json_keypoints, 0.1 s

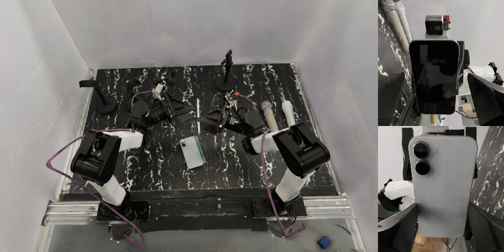R 289 -10 208, 36 93 10, 24 1 -97, 71. L 326 32 221, 40 -92 5, -25 -5 97, 90. Camera -176 27 962, 51 1 -86, -2 -100 -2
{"right": {"points": [245.4, -121.2, 196.2, 278.0, -10.4, 251.9, 299.8, -9.7, 163.7]}, "left": {"points": [278.6, 141.9, 215.0, 312.8, 29.1, 274.7, 340.1, 35.0, 167.8]}}

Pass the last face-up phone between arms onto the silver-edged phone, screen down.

{"right": {"points": [235.4, -148.6, 197.7, 275.4, -36.2, 225.8, 285.8, -38.8, 177.2]}, "left": {"points": [274.2, 181.9, 211.5, 308.1, 68.5, 270.3, 334.0, 74.5, 163.0]}}
